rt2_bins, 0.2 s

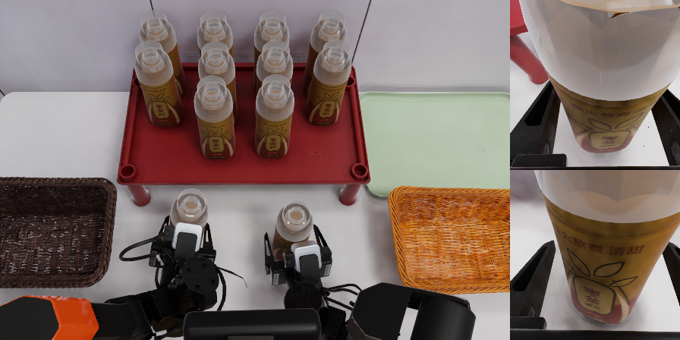R 274 -79 66, 96 16 -23, 16 -99 -1, 88. L 283 110 99, 92 -1 -38, -10 -97 -20, 64. Camera -3 -1 862, 46 -1 -89, -1 -100 1

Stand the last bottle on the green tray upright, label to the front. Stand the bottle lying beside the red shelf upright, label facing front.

0 128 128 128 128 128 128 22 127 129 120 100 127 141 122
